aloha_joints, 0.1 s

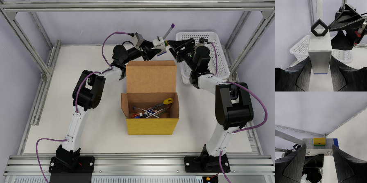R joints 7 105 61 43 -18 72, 517 -157 253, 91 42 -1, 12 -27 -96, 56. L joints -27 141 103 63 43 -15, 522 -93 238, 29 -91 30, -95 -32 -3, 34. Camera -167 1 954, 51 1 -86, 0 -100 -1
[-0.476, 2.455, 1.790, 1.101, 0.745, -0.264, 0.40, 0.123, 1.829, 1.068, 0.750, -0.309, 1.257, 0.66]

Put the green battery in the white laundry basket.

[-0.476, 2.456, 1.784, 1.095, 0.746, -0.264, 0.00, 0.143, 1.872, 1.119, 0.724, -0.297, 1.270, 0.67]
